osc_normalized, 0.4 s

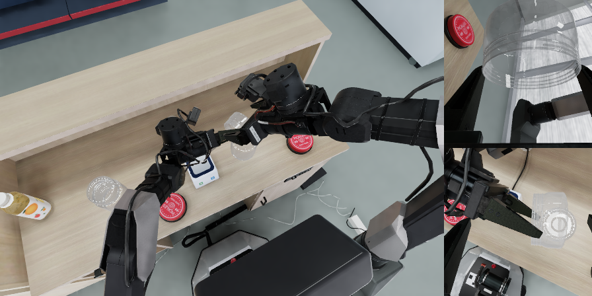R 389 -156 354, 64 33 -69, 39 -92 -7, 105. L 409 -153 250, -10 -99 -10, -33 -6 94, 82. Camera 152 27 846, 36 -20 -91, -48 -88 0

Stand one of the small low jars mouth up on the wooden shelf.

[-0.120, 0.136, -0.038, -0.407, -0.174, 0.117, -1.00, -0.049, 0.126, -0.042, 0.259, 0.320, 0.023, 0.22]
